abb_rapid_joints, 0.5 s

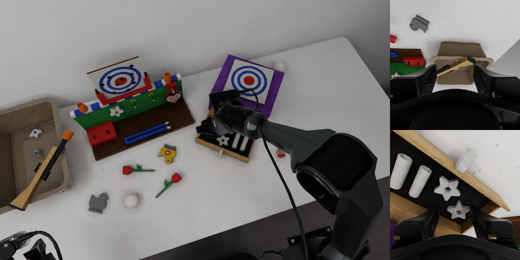R joints 22 118 -73 -13 36 36, 409 -167 33, 26 -3 -96, 8 100 -1, 54. L joints 13 41 -30 -3 46 2, 199 331 209, 61 12 -79, -17 99 2, 55. Camera 130 -7 767, 37 -11 -92, -30 -96 0
T_ROB_R: MoveAbsJ [21.7,117.8,-73.2,-13.1,35.7,35.6], vmax, fine, tool0;
T_ROB_R: g_MoveTo 53.9;
T_ROB_L: MoveAbsJ [13.3,41.5,-30.2,-2.7,46.0,2.4], vmax, fine, tool0;
T_ROB_L: g_MoveTo 55.2;

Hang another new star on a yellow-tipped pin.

T_ROB_R: MoveAbsJ [21.9,119.7,-73.6,-13.4,33.3,36.1], vmax, fine, tool0;
T_ROB_R: g_MoveTo 54.0;
T_ROB_L: g_MoveTo 55.9;
